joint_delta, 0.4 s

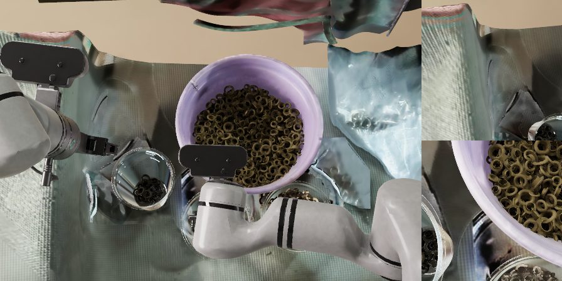R joints 62 122 -141 -69 -139 -79 261, 280 -8 60, 14 -1 -99, -5 -100 0, 15. L joints -55 -73 120 100 108 90 -232, 364 189 252, 20 -3 -98, -17 -99 0, 64. Camera 113 12 1063, 30 -1 -95, -4 -100 0

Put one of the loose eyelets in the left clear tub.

R498520488557498541488513 L500500500500500500500501
